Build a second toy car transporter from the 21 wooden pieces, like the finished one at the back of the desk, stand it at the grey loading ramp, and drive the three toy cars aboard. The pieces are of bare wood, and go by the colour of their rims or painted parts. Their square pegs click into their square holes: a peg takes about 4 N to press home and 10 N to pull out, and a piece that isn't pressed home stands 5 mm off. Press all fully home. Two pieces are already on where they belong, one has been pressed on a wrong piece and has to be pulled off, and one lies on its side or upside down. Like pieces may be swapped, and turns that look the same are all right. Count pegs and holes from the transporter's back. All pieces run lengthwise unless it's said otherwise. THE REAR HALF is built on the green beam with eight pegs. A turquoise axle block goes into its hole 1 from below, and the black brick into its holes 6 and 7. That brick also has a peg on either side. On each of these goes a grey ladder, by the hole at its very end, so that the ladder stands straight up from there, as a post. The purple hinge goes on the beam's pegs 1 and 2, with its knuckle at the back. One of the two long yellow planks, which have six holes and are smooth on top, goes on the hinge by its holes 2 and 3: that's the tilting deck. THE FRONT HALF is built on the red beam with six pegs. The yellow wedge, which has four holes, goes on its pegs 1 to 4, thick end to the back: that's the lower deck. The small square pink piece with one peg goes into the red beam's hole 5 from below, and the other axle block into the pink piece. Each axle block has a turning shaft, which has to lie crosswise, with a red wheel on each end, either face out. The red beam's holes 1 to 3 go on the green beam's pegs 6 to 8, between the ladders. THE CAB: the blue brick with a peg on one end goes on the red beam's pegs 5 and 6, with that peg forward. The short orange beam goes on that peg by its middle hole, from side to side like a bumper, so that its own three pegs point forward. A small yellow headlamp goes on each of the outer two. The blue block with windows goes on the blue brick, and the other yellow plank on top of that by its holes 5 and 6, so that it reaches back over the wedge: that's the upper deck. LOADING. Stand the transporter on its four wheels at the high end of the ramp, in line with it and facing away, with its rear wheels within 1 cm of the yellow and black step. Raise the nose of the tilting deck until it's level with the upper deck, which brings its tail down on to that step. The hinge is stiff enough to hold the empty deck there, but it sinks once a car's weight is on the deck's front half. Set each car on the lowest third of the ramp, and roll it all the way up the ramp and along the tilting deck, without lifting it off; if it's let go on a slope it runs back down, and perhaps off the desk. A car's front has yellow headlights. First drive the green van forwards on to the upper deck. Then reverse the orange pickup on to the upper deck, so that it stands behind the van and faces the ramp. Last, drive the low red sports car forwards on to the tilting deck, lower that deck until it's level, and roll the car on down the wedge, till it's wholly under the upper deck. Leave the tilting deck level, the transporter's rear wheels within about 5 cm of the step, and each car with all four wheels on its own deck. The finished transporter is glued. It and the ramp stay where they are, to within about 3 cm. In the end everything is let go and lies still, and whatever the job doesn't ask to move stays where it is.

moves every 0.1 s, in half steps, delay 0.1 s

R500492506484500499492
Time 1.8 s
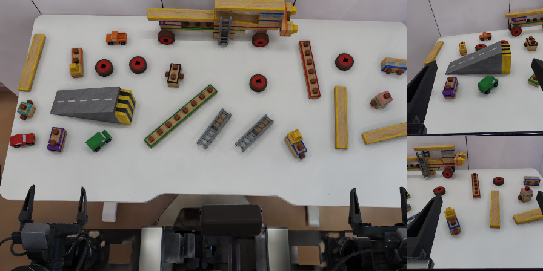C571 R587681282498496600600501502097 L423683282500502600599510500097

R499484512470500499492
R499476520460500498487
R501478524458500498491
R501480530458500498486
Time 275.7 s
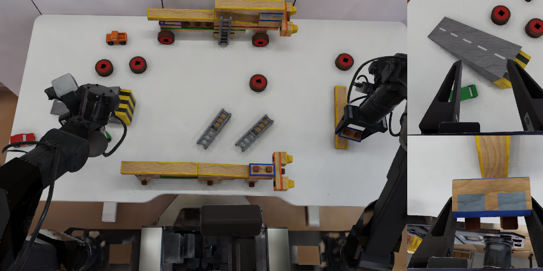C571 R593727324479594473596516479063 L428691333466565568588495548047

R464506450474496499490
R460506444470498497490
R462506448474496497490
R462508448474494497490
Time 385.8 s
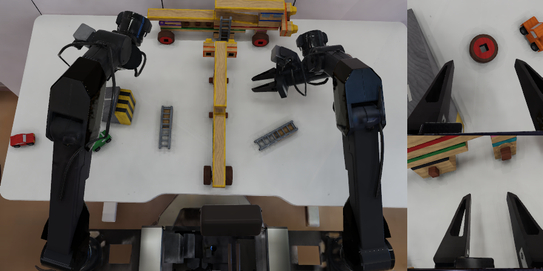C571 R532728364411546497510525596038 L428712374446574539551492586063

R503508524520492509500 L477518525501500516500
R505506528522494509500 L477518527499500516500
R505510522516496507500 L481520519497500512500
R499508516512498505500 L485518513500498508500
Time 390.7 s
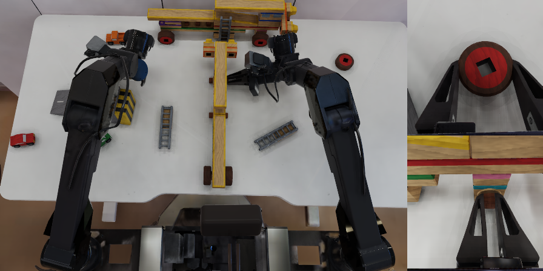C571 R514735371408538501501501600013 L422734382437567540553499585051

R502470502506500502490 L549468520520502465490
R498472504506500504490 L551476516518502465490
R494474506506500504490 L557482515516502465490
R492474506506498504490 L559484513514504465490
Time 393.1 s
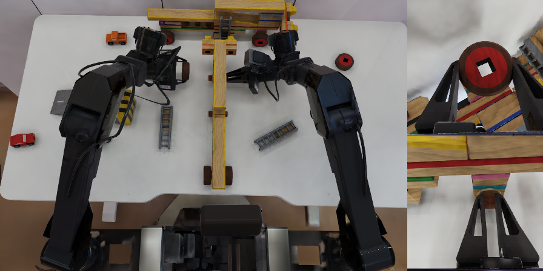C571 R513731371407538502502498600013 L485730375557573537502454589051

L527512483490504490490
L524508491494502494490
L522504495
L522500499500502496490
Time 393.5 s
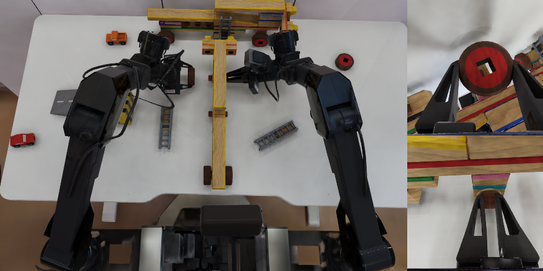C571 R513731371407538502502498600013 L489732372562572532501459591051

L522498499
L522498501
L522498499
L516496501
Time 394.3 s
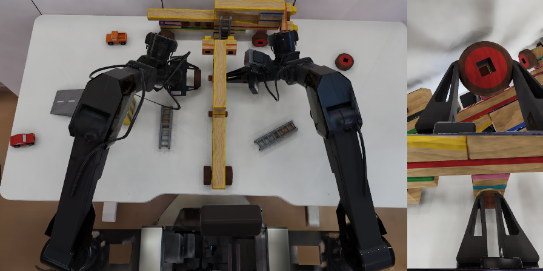C571 R513731371407538502502498600013 L493733371563571531501460591051

L504498502
L504498500
hold
hold
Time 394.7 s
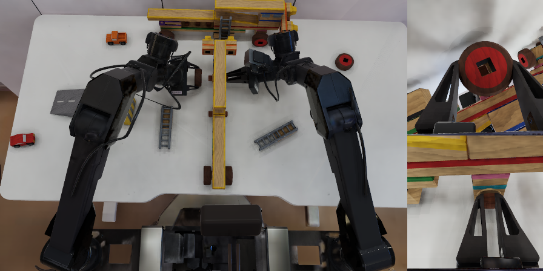C571 R513731371407538502502498600013 L494733372564571531501459591051

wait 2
L508502500496500500490
L516506501
L522506499
L520508497496500502490
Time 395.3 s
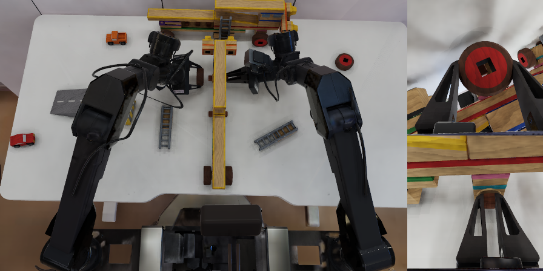C571 R513731371407538502502499600013 L495733372564571531501460592051

L518504499
L514500501
L514500499
L516502499
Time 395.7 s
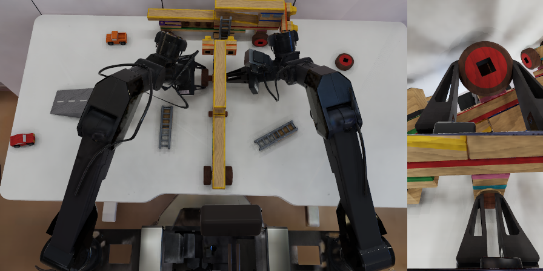C571 R513731371407538502502499600013 L498733372563572530500461592051

L520502499
L518500499
L510500498
L508498498
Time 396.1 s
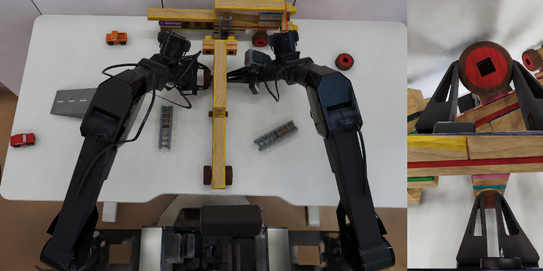C571 R513732371407538502502499600013 L500734372562572530500462592051

L508498498
L508498498
L508498498
L506498498
L506498498
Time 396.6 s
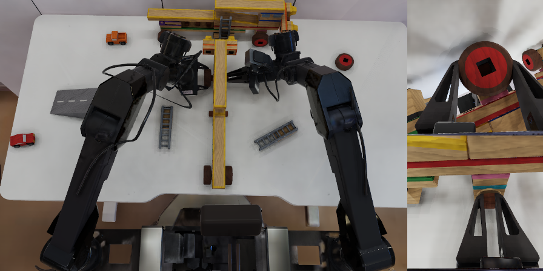C571 R513732371407538502502499600013 L500734372562572530500462592051

L504498498
L504498498
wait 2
R494498496500498500490 L512496495502502498490
R488496491502496500490 L520496493502504496490
R482496491 L527494489500508494490
R478494489502494502490 L531492489500512490490
R478494489502494502490 L529490489502510498490
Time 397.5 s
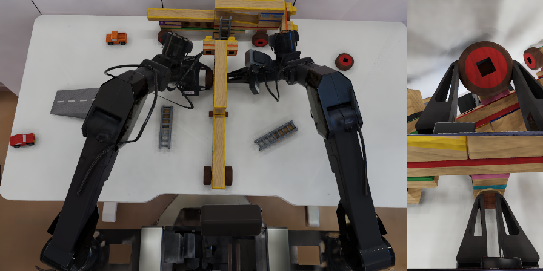C571 R513732371408538502502499600013 L502734372563572529501462592051

R478494489502494502490 L526490491502504508490
R476494489504494502490 L524492491502500502490
R476494489504494502490 L526490491503500488490
R476494489502494502490 L525492489503506488490
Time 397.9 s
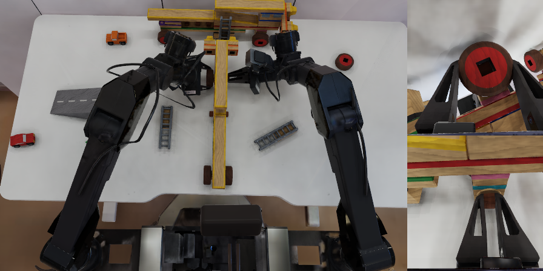C571 R514732371408538502502499600013 L502734372561573530500462592051

R474490489504494502490 L523488489502510494490
R474490489504494502490 L523488489502510496490
R474490489504494502490 L522488491500508496490
R474492489502494502490 L522488491500506494490
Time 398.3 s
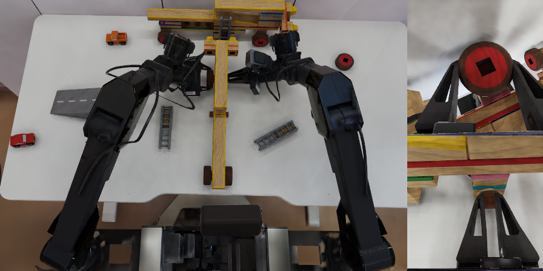C571 R514732371408538502502499600013 L502734372562573530501461592051

R474492489502494502490 L522490491500506494490
R480492493 L512492495500504496490
R484494495502496502490 L504494496
R488496497 L498496498500502498490
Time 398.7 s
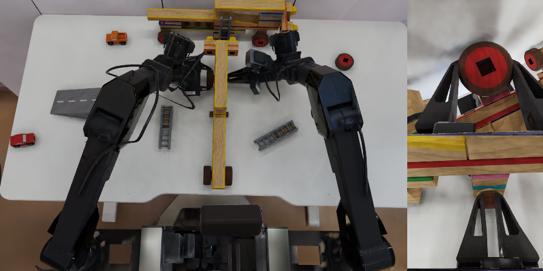C571 R514732371408539502502500600013 L502734372562572530501462592051

R490496500502498500490 L494498500
R492498500 L494498500
R498498500 L490498502500498500490
R502500500502500500490 L486500501
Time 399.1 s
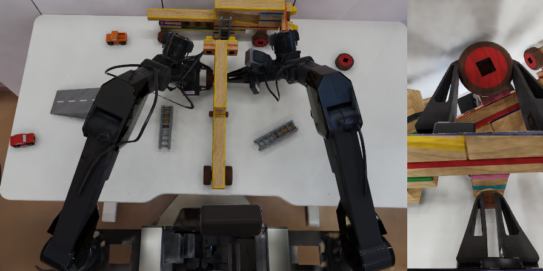C571 R514732371408539502502500600013 L502734372563572530501461592051

R504500500 L484500503
R508500502 L480500503
R512500505 L476500505
R512500505 L478500507
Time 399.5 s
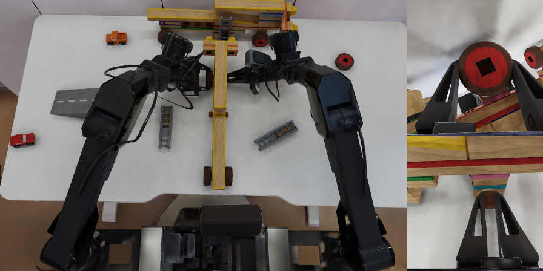C571 R513732371408538501501499600013 L502734371564571529501461592051

R512500507 L480502507
R512502507 L482502505
R512502507 L482504505498496504490
R512502507 L482502505498496504490
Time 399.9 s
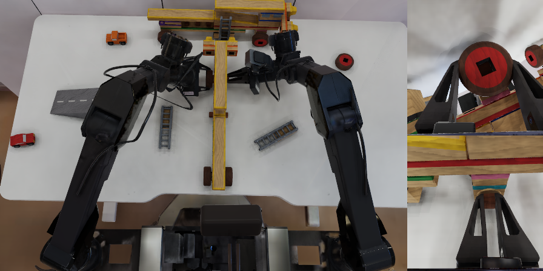C571 R513731371408538501501499600013 L502734371564571529502461592051

R512502507 L484504505
R510502506 L486504505
R510502506 L486502505
R510502506 L488502505
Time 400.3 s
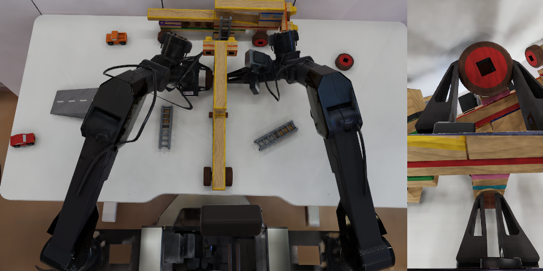C571 R513731371408538501500499600013 L501733371564571529502461592051

R510504504 L488502505
R510504504 L490504504
R510504504 L490504504
R508504504 L490504504
R508504504 L490504504
R508504504 L490504504
R508504502 L490504504
R508504504 L490504504
R508504504 L490504504
R508504504 L490504504
R510504502 L490504504
R500504502 L498504502
R494502500 L506502500500498500490
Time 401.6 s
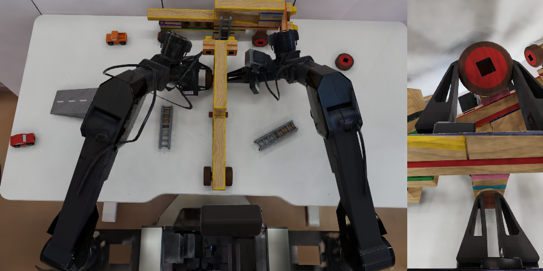C571 R513731371407538501500498600013 L501733371564571529502461592051

R494502500500502500518 L506502500
R496502498500500500518 L506502498
R496502498498500500514 L508500498
R492510492 L518494497502504496490
